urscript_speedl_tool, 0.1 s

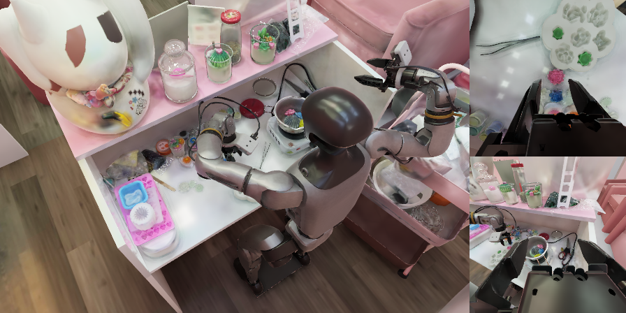R 372 673 719, -78 31 55, 59 5 81, 82. L 12 951 596, 24 96 -14, -49 0 -87, 42. Camera 1005, 1 84 54, 100 -1 0

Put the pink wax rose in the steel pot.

speedl(in_tool([0.000, 0.000, 0.000, 0.00, 0.00, 0.00]), a=5) # right
rq_move(0) # right
speedl(in_tool([-0.017, 0.013, 0.008, -0.03, -0.01, 0.01]), a=5) # left
rq_move(120) # left
